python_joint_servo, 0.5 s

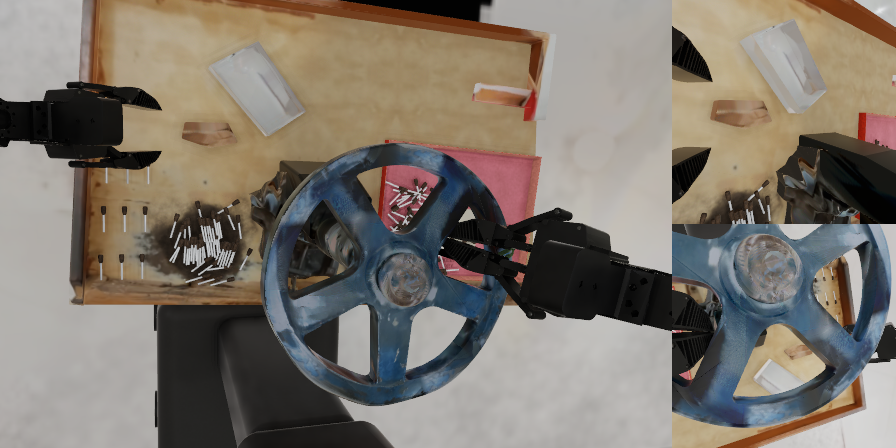R joints -148 -45 108 -112 -95 67 42, 377 -85 396, 8 41 -91, 98 -21 -1, 0. L joints -77 62 -92 -81 42 1 -62, 486 227 89, 0 -71 -71, -100 0 -1, 55. Camera 460 204 905, -12 -29 -95, 3 -96 29
right.servo_j([-2.589, -0.779, 1.888, -1.957, -1.652, 1.168, 0.739])
right.gripper.move(0.000)
left.servo_j([-1.340, 1.080, -1.601, -1.420, 0.725, 0.010, -1.088])
left.gripper.move(0.055)

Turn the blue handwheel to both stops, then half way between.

right.servo_j([-2.559, -0.718, 1.893, -1.885, -1.625, 1.144, 0.754])
